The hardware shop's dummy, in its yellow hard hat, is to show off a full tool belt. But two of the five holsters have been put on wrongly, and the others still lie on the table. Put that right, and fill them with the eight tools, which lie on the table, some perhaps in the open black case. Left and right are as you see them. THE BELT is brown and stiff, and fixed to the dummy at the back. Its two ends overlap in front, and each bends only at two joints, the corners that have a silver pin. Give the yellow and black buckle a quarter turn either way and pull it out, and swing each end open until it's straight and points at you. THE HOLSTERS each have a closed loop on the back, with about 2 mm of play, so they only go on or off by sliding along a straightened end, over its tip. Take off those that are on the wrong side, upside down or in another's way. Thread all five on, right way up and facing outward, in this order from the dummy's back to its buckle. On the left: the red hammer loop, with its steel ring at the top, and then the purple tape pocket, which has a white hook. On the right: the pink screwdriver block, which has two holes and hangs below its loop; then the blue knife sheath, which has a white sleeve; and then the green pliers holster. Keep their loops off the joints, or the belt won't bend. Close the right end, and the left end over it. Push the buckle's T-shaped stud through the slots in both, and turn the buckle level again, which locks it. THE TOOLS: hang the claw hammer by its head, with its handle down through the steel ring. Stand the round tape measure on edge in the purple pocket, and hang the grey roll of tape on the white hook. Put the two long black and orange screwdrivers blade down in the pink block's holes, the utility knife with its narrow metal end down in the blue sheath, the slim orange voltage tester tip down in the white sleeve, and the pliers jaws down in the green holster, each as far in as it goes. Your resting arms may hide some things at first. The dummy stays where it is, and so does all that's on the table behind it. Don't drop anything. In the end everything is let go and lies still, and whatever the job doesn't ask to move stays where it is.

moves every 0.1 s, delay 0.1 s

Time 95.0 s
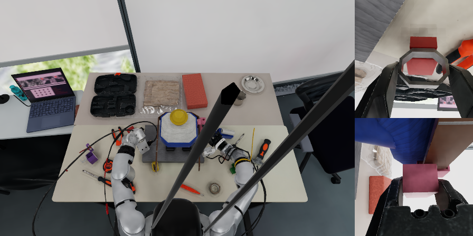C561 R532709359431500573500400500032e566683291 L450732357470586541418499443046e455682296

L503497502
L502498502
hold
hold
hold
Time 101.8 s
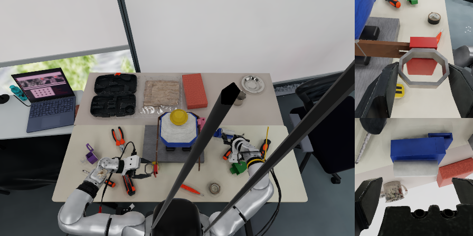C561 R569725356489569571403478507082e573669285 L478703306587549506506500400046e426667260

hold
hold
L500500508500500501490
L500500516500501502490
L499500524
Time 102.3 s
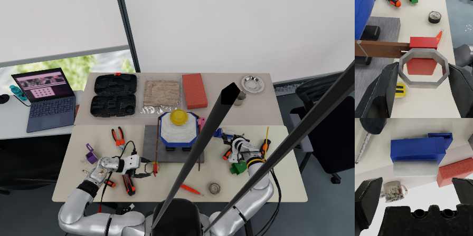C561 R569725356489569571403478507082e573669285 L478703307587550505505501400046e427668262

L498500529500501501490
L497500531
L497500532500501501490
L496500530
L496500526
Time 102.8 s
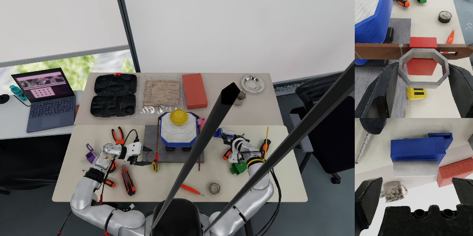C561 R569725356489569571403478507082e573669285 L479703320586550502502501400046e430675272

L497500521
L498500513
L499500510
L499500509
L500500510
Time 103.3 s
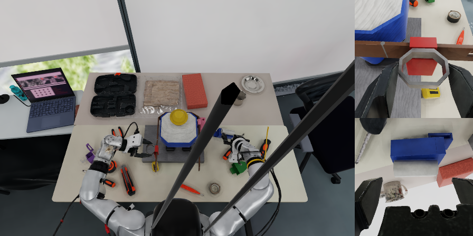C561 R570725356489569571403478507082e573669285 L478703327586551502503500400046e434678279

L500499509
L500499509
L500499509
L500499508
L500499505
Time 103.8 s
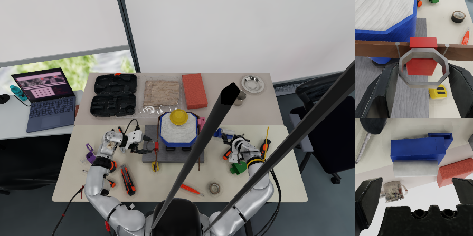C561 R570725356489569571403478507082e573669285 L478703331586550502503500400046e436679283

L500499502
hold
hold
L500499501501500500519
L500499501501500500519
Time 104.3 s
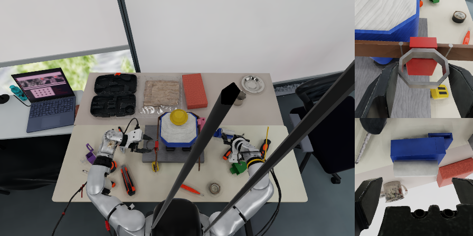C561 R570725356489569571403478507082e573669285 L478703332586550502503500400047e437679284

L500499501501500500516
hold
hold
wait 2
L498500504499496498500
L495501509498492495500
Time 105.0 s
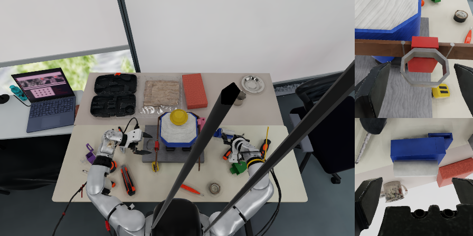C561 R570725356489569571403478507082e573669285 L477703332586551504504501400064e437679284

L495501512498488495500
L495499513499487496500
L497498511500488498500
L499498507500493498500
L499499506499494499500
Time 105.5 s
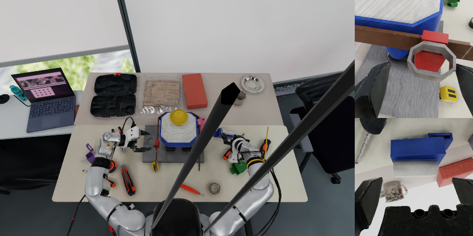C561 R570725356489569571403478507082e573669285 L475703337586548516519500402064e436679282

L498499507499492499500
L498499509499490499500
L498499508500491498500
L499499504500495498500
hold
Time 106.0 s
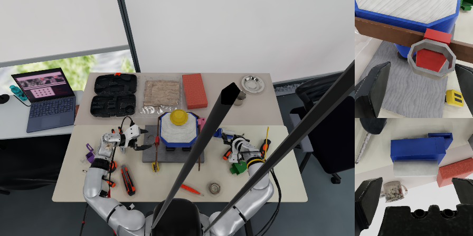C561 R570725356489569571403478507082e573669285 L475703340584548525529500404064e435679281

hold
hold
L498499508499491499500
L496499515499484499500
L498500512500487499500
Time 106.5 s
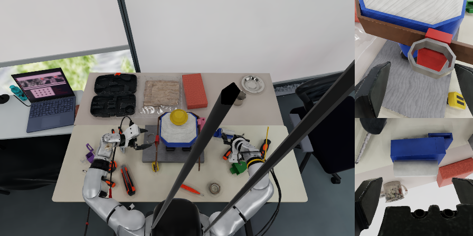C561 R570725356489569571403478507082e573669285 L474703342582547531535500407064e435679281

L498500511500488499500
L497499511500488499500
L497499512500487500500
L498500508500491500500
L498500507500492500500
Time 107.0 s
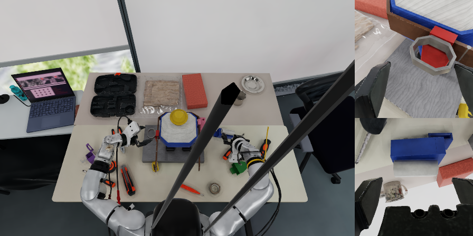C561 R570725356489569571403478507082e573669285 L473703347575547546553500415064e434678279

L497499507500492499500
L497499508500490499500
L497499509500490499500
L498499507500492500500
L499499504500496500500
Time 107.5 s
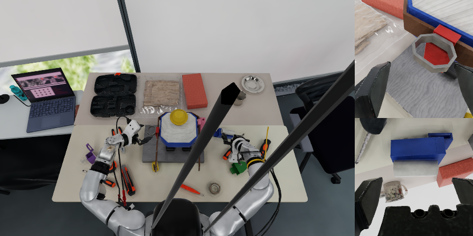C561 R570725356489569571403478507082e573669285 L472703350569547556563499423064e433678279

hold
hold
hold
R499508510499501499500
R499515518
R501517520
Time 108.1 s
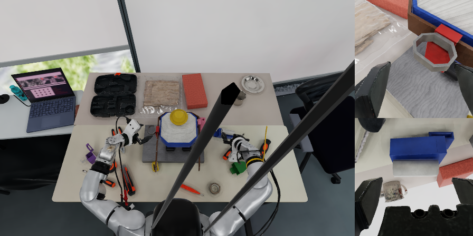C561 R569726358489569571402479506082e572670286 L471703350567547557565499424064e433678279

R505513515500503500500
R506510513500503499500
R504507507
R505502502
R504501499
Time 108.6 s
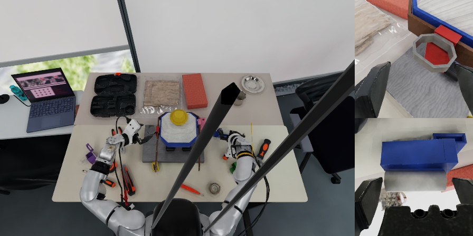C561 R568731364491570571402480507082e564678293 L471703351567547557565499424064e433678279

R502502498
R502502499499501500460
R500502498499500500460
R501502499500500500460
R500502499500500500460
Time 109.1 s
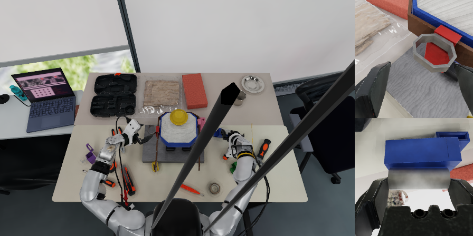C561 R569731364491570571402480508064e564678293 L471703351567547557565499424064e433678279

R500501499499500500460
R500501499499500500460
R500490499
R500477499
R498479500
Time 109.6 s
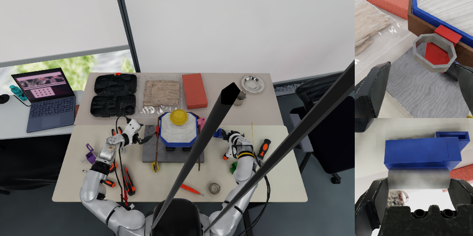C561 R569730364491570570402480509064e565677293 L471703351567547557565499424064e433679279

R499489501
R499498501
R501496502
R500496502
R500496502
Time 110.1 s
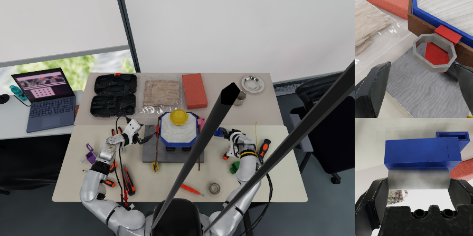C561 R569726363491571570403479509064e566674292 L471703351567547557565499424064e433679279

R500496502
R501496503
R501497502
R500498502
R498499501
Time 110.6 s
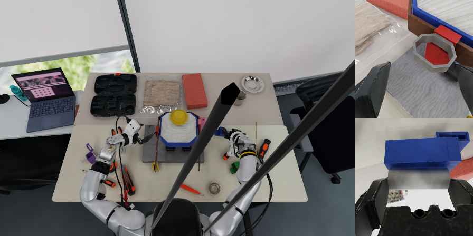C561 R569726364492570571402480509064e567673291 L471703351567547557565499424064e433678278

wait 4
R494495487500500506490 L491494492
R488490474499500512490 L482487483500500501500
R481489467498499515490 L480484478
R474493469498498517490 L478493479500499505490
R476494470500498518490 L472503481501497509490
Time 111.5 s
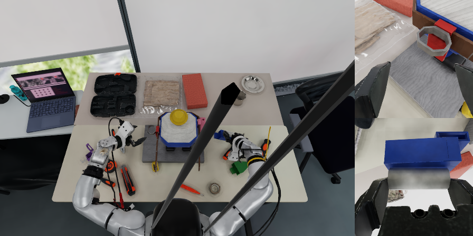C561 R568722355485569570405469510064e573668284 L464699346565549559566502425062e430675273

R480494473501499517490 L471508483502497511494
R481495474502499518490 L470509485503497512500
R481496473502499518490 L467511486504496514500
R484496475502499517490 L467511487504496514500
R483496475503499517490 L467513487504496514500
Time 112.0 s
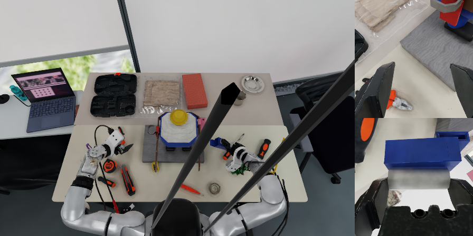C561 R563719343469563572415448509064e580666273 L450702338551557564569516430055e427669263

R485497474503500517490 L466515486503496514500
R486497473503500517490 L465516486503495514500
R486497471503500517490 L465517486503495514500
R486498467502501517490 L464519486503495514500
R486498466502501517490 L463520485502495515500
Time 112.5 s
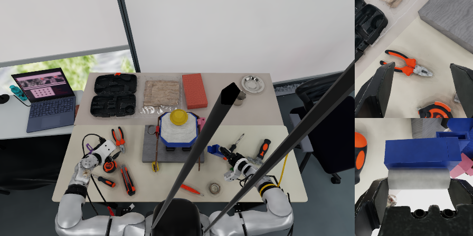C561 R558717332457550575429430506064e583665263 L436708332535562570568535435055e427664257

R485497464502501517490 L461521485503495515500
R485496461502501517490 L460522485502494515500
R486495459501501517490 L459523484502494515500
R488497471500500512490 L470516488501495511500
R488498475499499512490 L470518487501496511500
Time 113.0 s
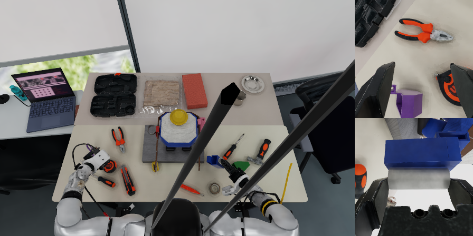C561 R555714318450535579447415504064e583663253 L421716327517564575564551442055e427663255

R487498474499498513490 L467522485501495512500
R488498469499499515490 L460526482501494515500
R490499477499499511490 L470518486500495511500
R490501481499499512490e500498504 L470519485500495511500
R489501481499498513490e501500508 L466522483500495512500
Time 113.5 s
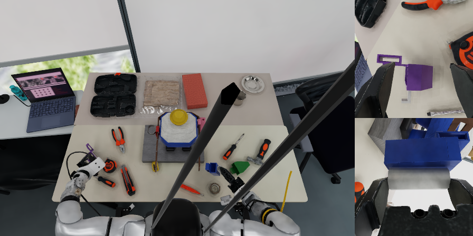C561 R551712309444524579462408501064e582662250 L411723323504562578558563448055e426667255

R487499482500498515490 L462526481500495514500
R490495489502499512490 L469518484500495512500
R487500487500500513490 L480510488499497508500
R485505484497500515490 L488505490498498504500
R484506484496501515490 L491505491497498502500
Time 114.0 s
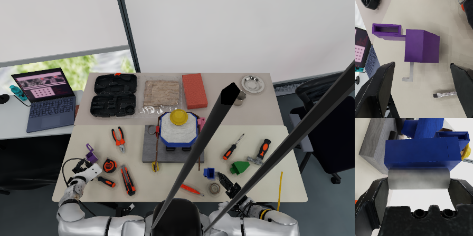C561 R546711304437512577478403496064e583664254 L402729320493559580551571452055e425672255

R490505487496502511490 L492505491497498502500
R492505491496502508490 L492506491497498502500
R492505493496502507490 L492505491497498502500
R491506494496502507490 L494503494497499502500
R492506494495502506490 L497502496
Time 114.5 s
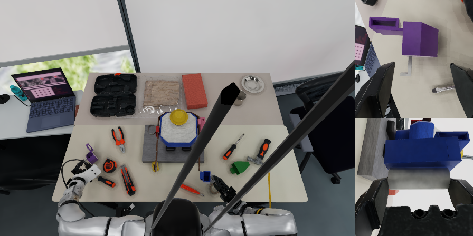C561 R541712301435504576490401496064e584668259 L401730319491560579551571452055e425672255

R492506494495502506490 L497501497
R492506494495502506490 L499500499
R493506494495502506490
R497504495495502504490
R499503494495502503490
